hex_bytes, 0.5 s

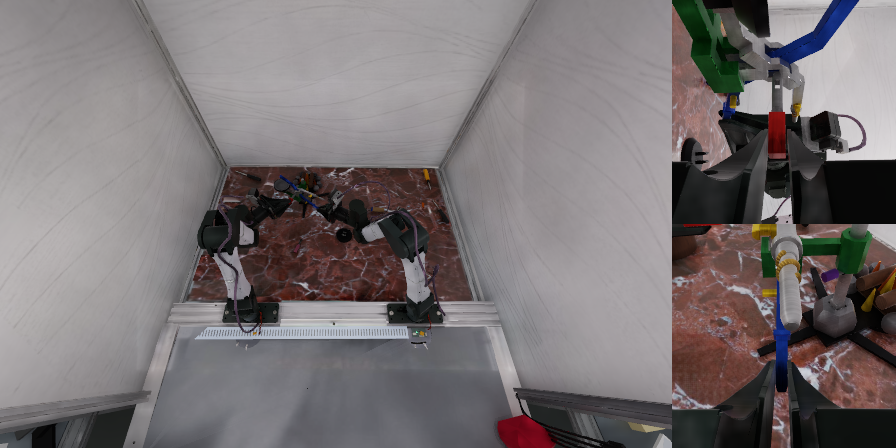R -56 862 590, -86 5 50, 50 -3 86, 8. L -189 813 589, 70 -7 71, -6 -100 -4, 11. Camera 964, 1 86 51, 100 -1 0

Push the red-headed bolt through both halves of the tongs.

7FC7E67FD8317FD7F1FFF7D07D177189E8197BBFFB
